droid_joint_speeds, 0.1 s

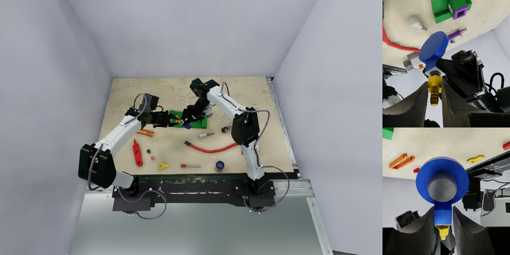R joints 34 129 120 -77 -34 95, 312 46 158, -27 50 -82, -87 -49 -1, 22. L joints -22 82 62 -36 23 -105, 300 79 185, 32 -55 -77, 89 -10 44, 18. Camera -163 8 966, 48 0 -88, -1 -100 -1

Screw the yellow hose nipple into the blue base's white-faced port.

[0.00, 0.00, 0.00, 0.00, 0.00, 0.00, 0.90, 0.01, 0.01, 0.00, 0.03, 0.00, 0.14, 0.95]
